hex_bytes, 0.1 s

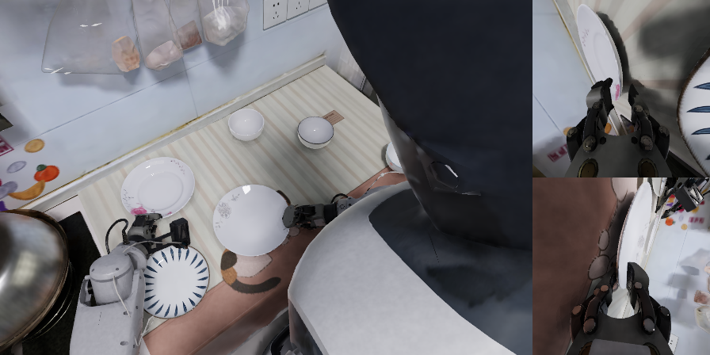R 55 789 362, -90 43 7, -43 -90 3, 17. L -309 774 350, -5 59 81, 3 81 -59, 25. Camera 815, 0 84 54, 100 0 0

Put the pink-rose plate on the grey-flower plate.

7FD7FE7888007FC807D9A7FA7FF84E800800800CD0
